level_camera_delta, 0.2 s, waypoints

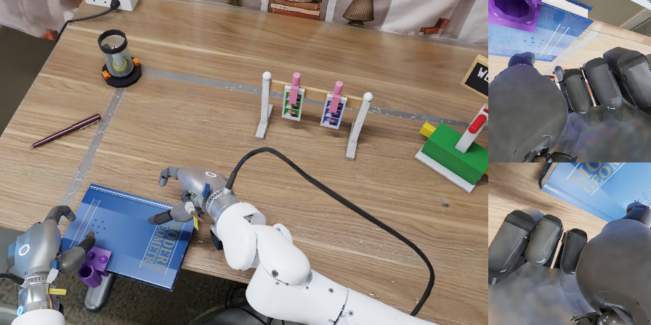R -155 827 407, -60 80 -6, -13 -17 -98, 73, tips -54 -122 236, -53 -209 236, -11 -138 135, 9 -142 131, 21 -151 119. L -309 839 362, 22 83 51, -78 -17 61, 37, tips -56 148 230, -53 193 229, -18 148 133, 0 151 127, 13 162 117. Camera 903, 0 86 52, 100 0 0

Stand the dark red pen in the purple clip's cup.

R519485497503507510501t500499500i500501500m500500500r500500500 L492497532495507512502t500500500i500499500m500500500l500500500
